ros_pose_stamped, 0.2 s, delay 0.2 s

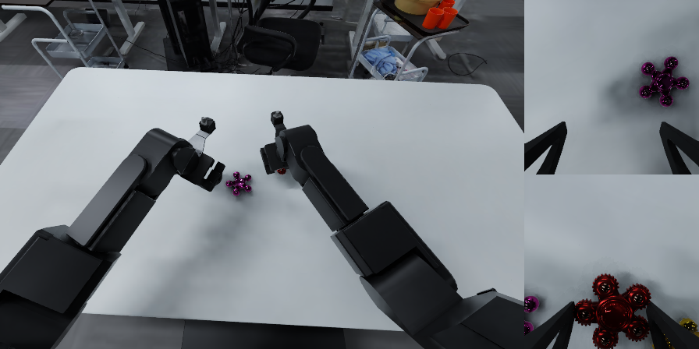R 574 -35 39, 32 11 -94, 31 -95 -1, 70. L 518 163 76, 29 -16 -94, -49 -87 0, 92. Base. Camera 220 22 576, 50 -1 -86, 0 -100 1
right_pose: {position: {x: 0.5740, y: -0.0353, z: 0.0386}, orientation: {x: -0.973, y: -0.154, z: -0.171, w: 0.030}}
right_gripper: {position: 0.0698}
left_pose: {position: {x: 0.5182, y: 0.1632, z: 0.0762}, orientation: {x: 0.953, y: -0.249, z: 0.166, w: 0.043}}
left_gripper: {position: 0.0916}
base: {forward: 0.0000, left: 0.0000, turn_left: 0.000}

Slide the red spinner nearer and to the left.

right_pose: {position: {x: 0.5552, y: -0.0352, z: 0.0474}, orientation: {x: -0.964, y: -0.196, z: -0.179, w: 0.030}}
right_gripper: {position: 0.0641}
left_pose: {position: {x: 0.5181, y: 0.1634, z: 0.0761}, orientation: {x: 0.953, y: -0.249, z: 0.165, w: 0.043}}
left_gripper: {position: 0.0920}
